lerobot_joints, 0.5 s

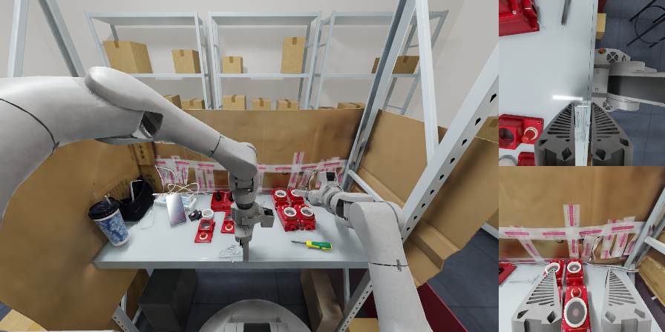R joints -71 -2 2 -130 2 -69 2, 500 -249 146, 87 0 -50, 0 -100 0, 119. L joints -34 14 127 -97 -82 55 -16, 289 40 20, 0 1 -100, -100 -6 0, 40. Base. Camera -117 26 618, 88 0 -48, 0 -100 0
{"right_j1.pos": -70.8, "right_j2.pos": -1.9, "right_j3.pos": 2.5, "right_j4.pos": -130.0, "right_j5.pos": 1.6, "right_j6.pos": -69.0, "right_j7.pos": 1.6, "right_grip.pos": 99, "left_j1.pos": -33.6, "left_j2.pos": 13.7, "left_j3.pos": 127.0, "left_j4.pos": -97.4, "left_j5.pos": -82.2, "left_j6.pos": 54.6, "left_j7.pos": -15.6, "left_grip.pos": 33, "forward.pos": 0.0, "left.pos": 0.0, "turn_left.pos": 0.0}

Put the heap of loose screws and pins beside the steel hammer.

{"right_j1.pos": -70.8, "right_j2.pos": -1.9, "right_j3.pos": 2.5, "right_j4.pos": -130.0, "right_j5.pos": 1.6, "right_j6.pos": -69.0, "right_j7.pos": 1.6, "right_grip.pos": 99, "left_j1.pos": -33.1, "left_j2.pos": 13.5, "left_j3.pos": 127.1, "left_j4.pos": -97.0, "left_j5.pos": -82.0, "left_j6.pos": 54.4, "left_j7.pos": -15.4, "left_grip.pos": 34, "forward.pos": 0.0, "left.pos": 0.0, "turn_left.pos": 0.0}
